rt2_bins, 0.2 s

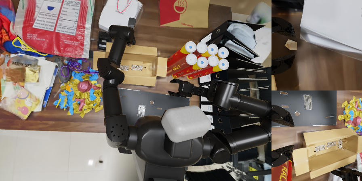R 293 -80 262, 14 45 -88, 99 -7 13, 55. L 619 234 68, 27 -3 -96, -4 -100 3, 51. Camera 150 249 1158, 9 -12 -99, 15 -98 13

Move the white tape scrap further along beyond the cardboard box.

0 128 128 128 128 128 128 103 127 128 116 129 128 126 114
